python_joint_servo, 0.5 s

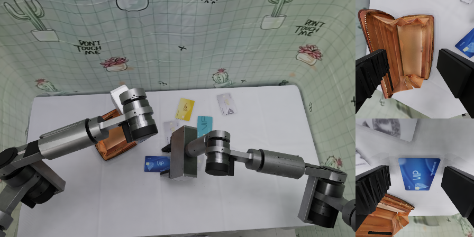R joints -43 94 -140 87 31 -73 -6, 378 42 28, 4 45 -89, -100 9 0, 69. L joints 4 88 -35 -66 -48 108 -12, 478 144 123, 20 19 -96, -84 -47 -26, 67. Camera 190 14 832, 39 -2 -92, -5 -100 0
right.servo_j([-0.744, 1.640, -2.441, 1.524, 0.546, -1.277, -0.103])
right.gripper.move(0.069)
left.servo_j([0.070, 1.534, -0.605, -1.155, -0.842, 1.878, -0.212])
left.gripper.move(0.067)

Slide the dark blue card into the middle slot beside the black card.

right.servo_j([-0.739, 1.623, -2.463, 1.516, 0.561, -1.249, -0.094])
right.gripper.move(0.070)
left.gripper.move(0.066)
